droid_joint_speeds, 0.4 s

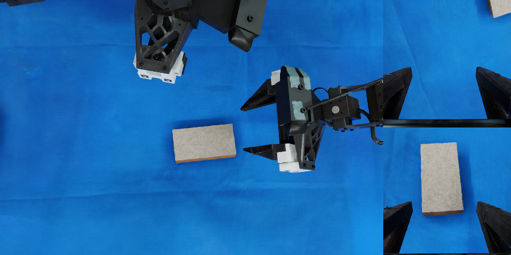R joints 1 -5 51 -6 -7 4, -7 -72 101, -2 77 -64, 100 5 2, 63. L joints 13 12 -8 -2 81 25, 90 43 199, -2 -10 -99, -98 21 0, 62. Camera -168 22 776, 23 0 -97, 1 -100 1

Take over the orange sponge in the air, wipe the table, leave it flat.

[0.01, 0.00, 0.00, 0.04, 0.00, -0.03, 0.00, 0.00, 0.00, 0.00, 0.00, 0.00, 0.00, 0.00]
